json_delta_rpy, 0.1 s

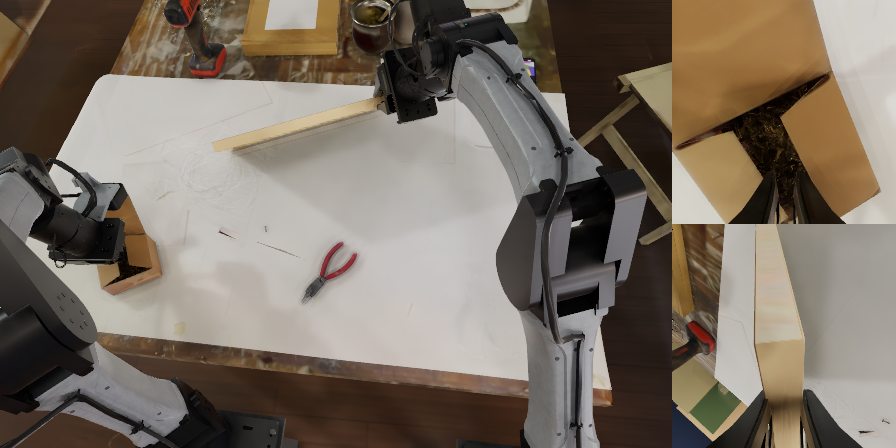R 515 16 179, 38 48 -79, -77 -31 -56, 17. L 255 441 67, 14 -1 -99, 7 -100 2, 11. Camera 5 -3 721, 45 11 -88, 11 -99 -7

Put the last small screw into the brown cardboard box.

{"right": {"grip": 0.14}, "left": {"position": {"x": -1.6, "y": -12.2, "z": 10.3}, "rotation": {"roll": 0.0, "pitch": -0.6, "yaw": 1.4}, "grip": 0.16}}
